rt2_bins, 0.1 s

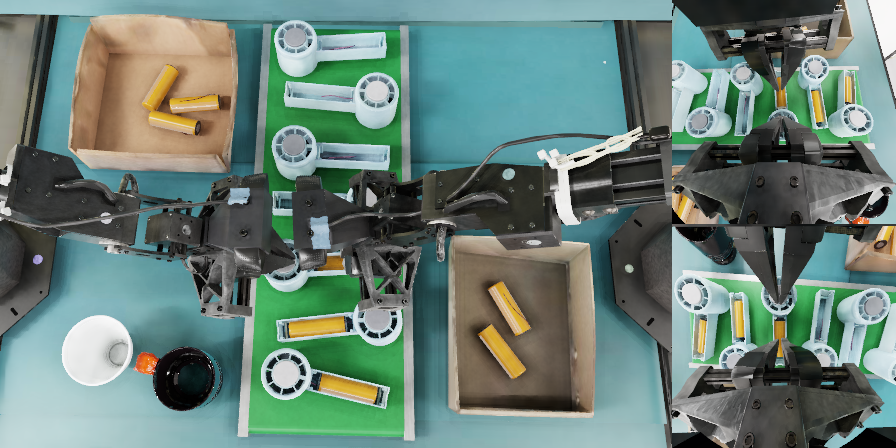R 1 -25 84, -4 40 -92, 100 8 0, 0. L -5 54 97, 0 -68 -74, -100 0 0, 0. Camera -156 -17 781, 27 1 -96, 2 -100 -1

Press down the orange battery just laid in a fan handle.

0 128 128 125 128 128 128 255 128 128 128 128 128 128 254
